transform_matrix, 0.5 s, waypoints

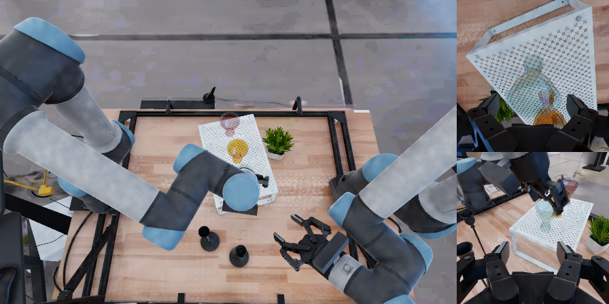R -161 -160 280, 64 62 -46, 70 -72 0, 61. L 5 -49 233, 45 -6 -89, 13 99 0, 85. Camera -283 -15 1031, 42 2 -91, 1 -100 -1
right matrix: 0.328 0.698 0.637 -0.161 0.323 -0.716 0.619 -0.160 0.888 0.003 -0.461 0.280; gripper: 0.061
left matrix: -0.883 0.132 0.451 0.005 0.119 0.991 -0.056 -0.049 -0.455 0.005 -0.891 0.233; gripper: 0.085

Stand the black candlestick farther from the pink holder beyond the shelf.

right matrix: 0.327 0.699 0.636 -0.161 0.323 -0.715 0.620 -0.160 0.888 0.003 -0.460 0.280
left matrix: -0.961 0.137 0.239 0.047 0.140 0.990 -0.004 -0.093 -0.238 0.030 -0.971 0.258
